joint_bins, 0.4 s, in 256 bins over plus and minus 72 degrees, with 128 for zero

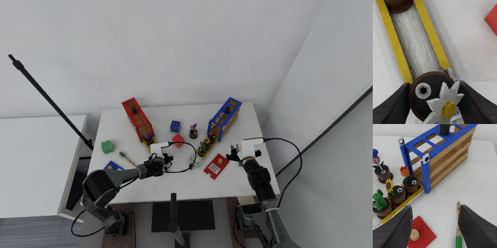R joints 6 43 -33 1 28 -1, 253 -270 227, 82 7 -56, 9 -100 0, 45. L joints -52 96 -46 53 36 -104, 292 106 58, 56 7 -83, 16 -99 2, 45. Camera -150 -37 1032, 56 -1 -83, -4 -100 -2

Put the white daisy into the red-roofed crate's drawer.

128 128 128 128 128 128 128 128 129 128 128 128 128 120
